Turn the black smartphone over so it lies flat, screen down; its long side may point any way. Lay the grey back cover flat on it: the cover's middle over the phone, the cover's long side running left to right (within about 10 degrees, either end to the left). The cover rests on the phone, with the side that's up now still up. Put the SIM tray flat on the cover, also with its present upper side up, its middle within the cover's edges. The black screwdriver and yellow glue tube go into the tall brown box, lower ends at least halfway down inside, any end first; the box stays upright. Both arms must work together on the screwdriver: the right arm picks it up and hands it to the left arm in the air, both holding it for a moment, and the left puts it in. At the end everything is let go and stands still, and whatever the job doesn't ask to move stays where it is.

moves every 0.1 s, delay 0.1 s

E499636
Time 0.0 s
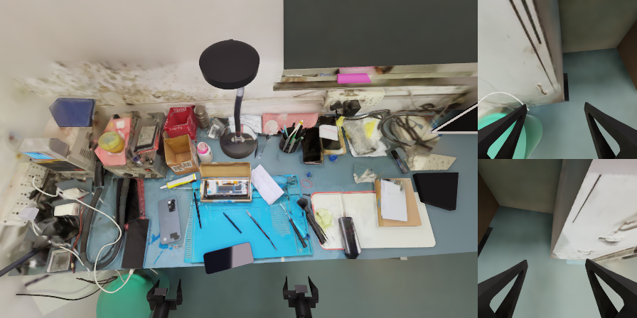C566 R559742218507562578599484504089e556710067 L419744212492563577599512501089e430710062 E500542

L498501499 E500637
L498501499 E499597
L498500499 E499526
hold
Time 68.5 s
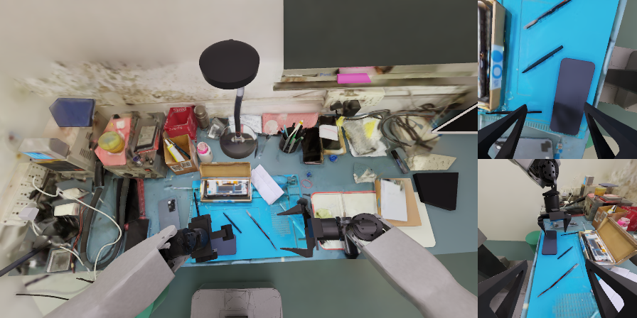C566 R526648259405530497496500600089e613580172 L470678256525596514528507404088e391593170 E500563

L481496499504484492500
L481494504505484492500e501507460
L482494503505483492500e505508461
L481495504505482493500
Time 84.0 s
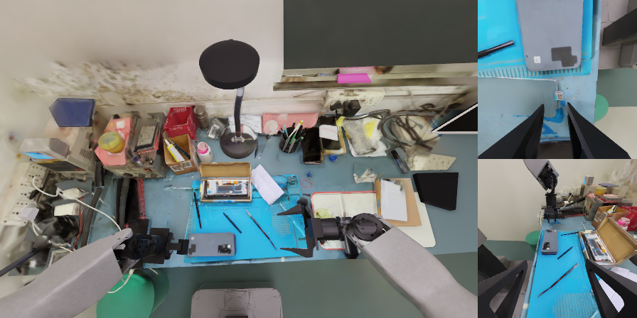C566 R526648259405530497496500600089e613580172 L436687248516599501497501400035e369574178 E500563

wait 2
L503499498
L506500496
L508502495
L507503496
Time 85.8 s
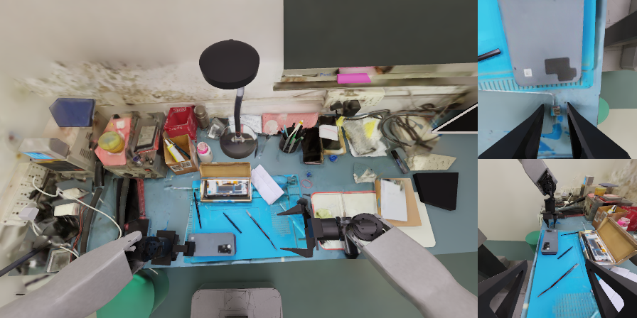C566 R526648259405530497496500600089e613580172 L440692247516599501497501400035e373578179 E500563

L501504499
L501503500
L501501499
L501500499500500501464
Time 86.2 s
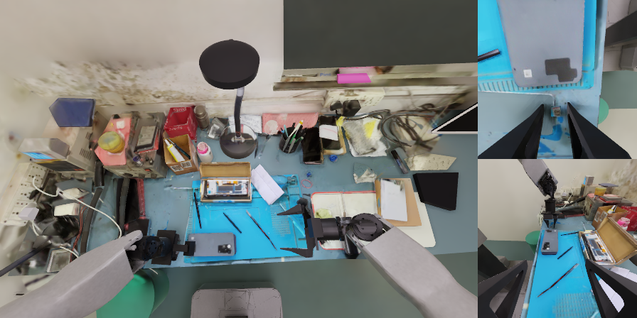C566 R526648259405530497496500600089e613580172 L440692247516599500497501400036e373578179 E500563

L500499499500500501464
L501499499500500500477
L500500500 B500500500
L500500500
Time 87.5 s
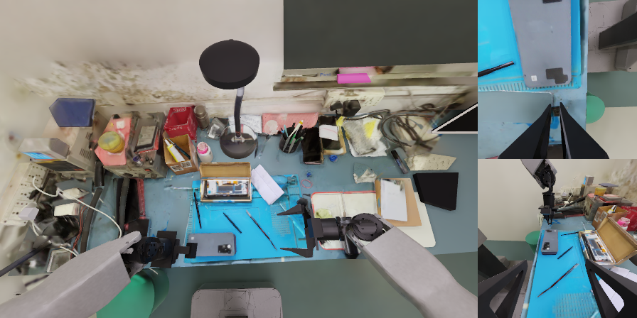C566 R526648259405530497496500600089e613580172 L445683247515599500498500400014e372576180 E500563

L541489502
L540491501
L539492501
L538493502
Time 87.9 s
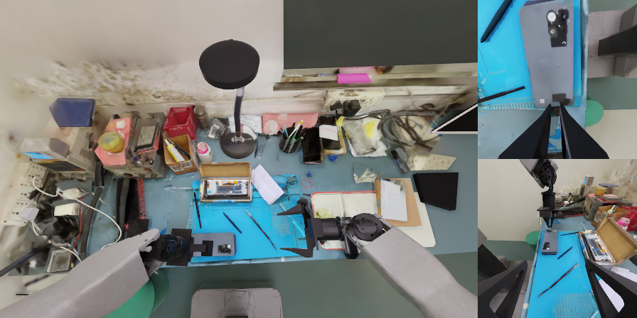C566 R526648259405530497496500600089e613580172 L459681247516599500498500400014e378579184 E500563

L532494502
L526496502e517509502
L519497502e514508500
L514498502
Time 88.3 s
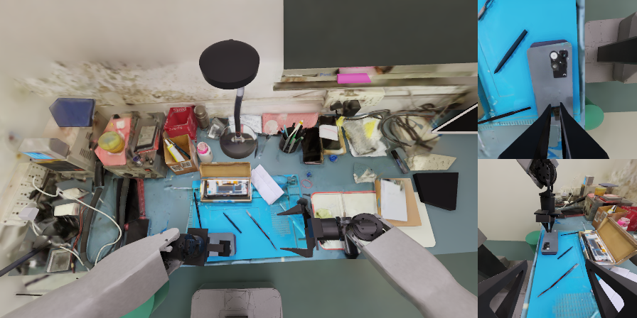C566 R526648259405530497496500600089e613580172 L470679249516599501496501400014e384583186 E500563

L509502499
L505506498
L502508498
L502508498
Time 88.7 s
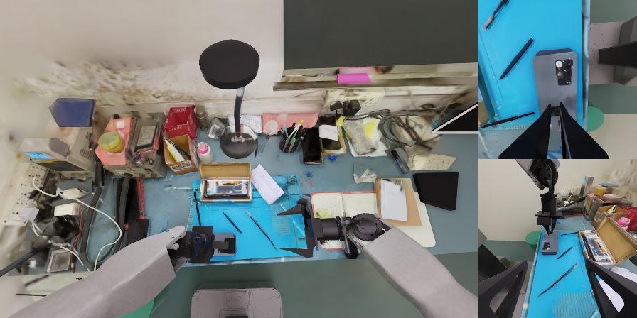C566 R526648259405530497496500600089e613580172 L472681249516599500497500400014e387584187 E500563

L503506499
L504506500
L503504500
hold
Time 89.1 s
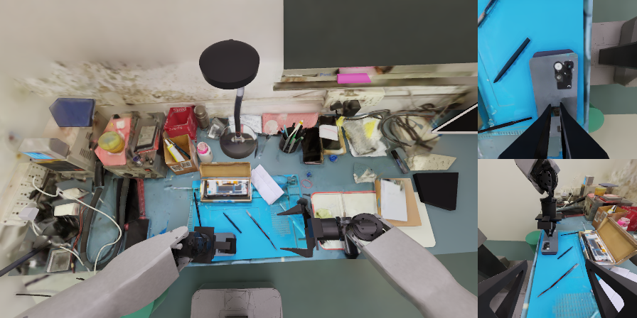C566 R526648259405530497496500600089e613580172 L473683249516599500497500400014e389585187 E500563

hold
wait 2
L500502500
L500505500
L500507500
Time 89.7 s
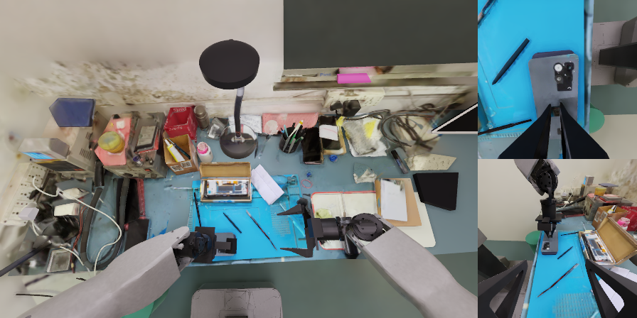C566 R526648259405530497496500600089e613580172 L473684249516599500497500400014e389586186 E500563

L500506499
L501505499
L500506499
L500504500
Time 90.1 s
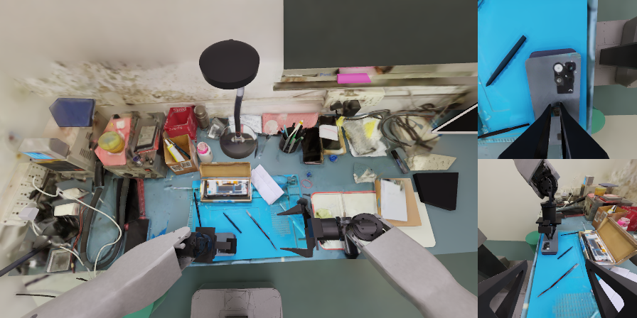C566 R526648259405530497496500600089e613580172 L473687249516599500497500400014e391587186 E500563

L501501500
L501499500
L501499500500500500531
L500499500500500500531
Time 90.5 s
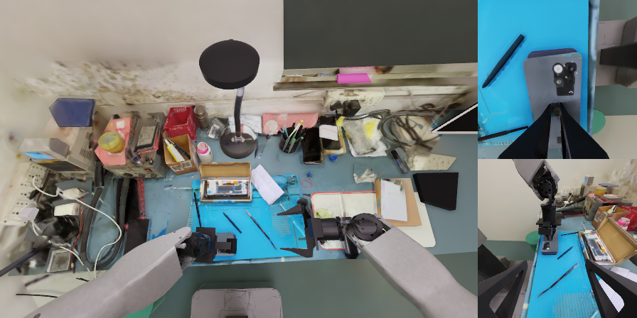C566 R526648259405530497496500600089e613580172 L473688249516599500497500400018e391587186 E500563

L500499500500500500526
L500499500500500500506
hold
hold
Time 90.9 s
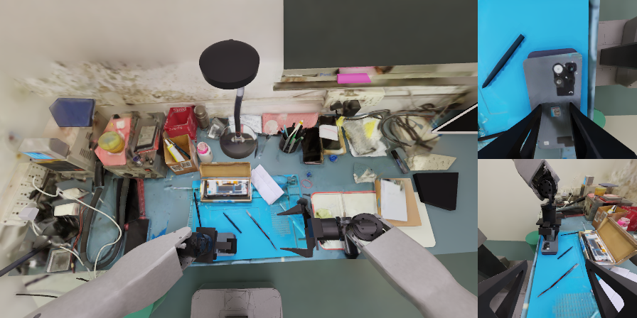C566 R526648259405530497496500600089e613580172 L473688249516599500497500400043e390587186 E500563

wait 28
L499488500
L498478500500500499500
L492468501500500493500
L480466502499500488500
L470465505498499485500
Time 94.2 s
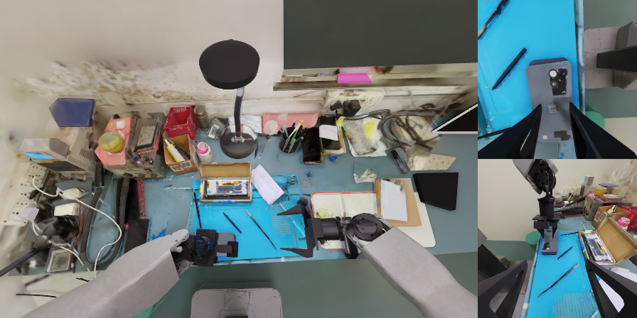C566 R526648259405530497496500600089e613580172 L474678248526596499496500400043e385584184 E500563

L467468502498499485500
L474476497498500488500
L481482495498500491500
L489491495498500496500
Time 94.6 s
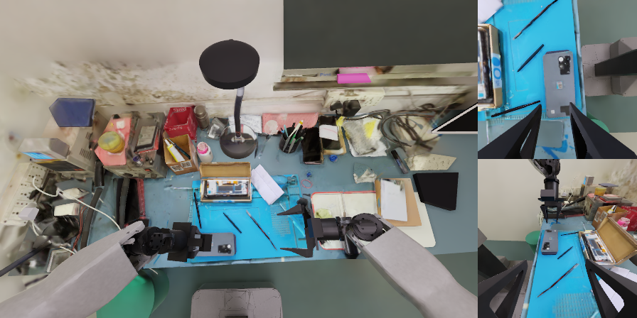C566 R526648259405530497496500600089e613580172 L462668250542591499497500400043e373578178 E500563

L498495496
L502496499
L502496500
L502496500
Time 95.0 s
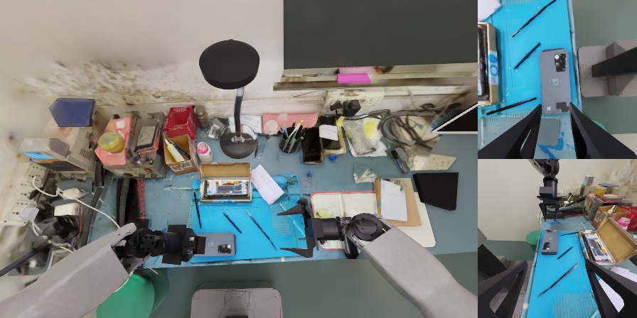C566 R526648259405530497496500600089e613580172 L462668249543590498497499400043e371577177 E500563

L501497500
L501497500
L500498500
hold
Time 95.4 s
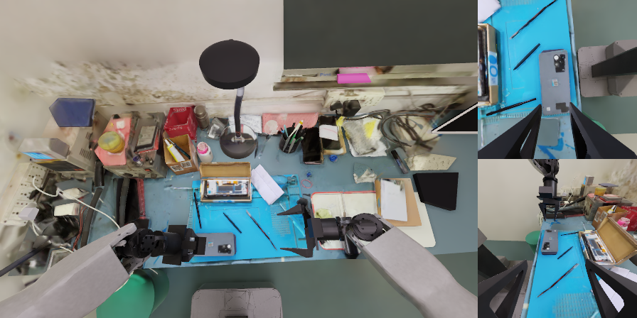C566 R526648259405530497496500600089e613580172 L462668249544590498497499400043e371577177 E500563

hold
hold
hold
hold
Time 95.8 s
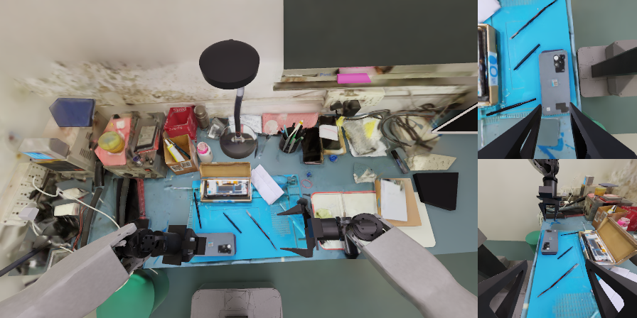C566 R526648259405530497496500600089e613580172 L462668249544590498497499400043e371577177 E500563

hold
hold
hold
hold
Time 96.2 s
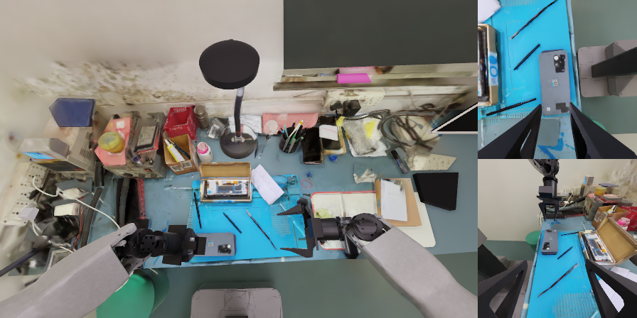C566 R526648259405530497496500600089e613580172 L462668249544590498497499400043e371577177 E500563

done
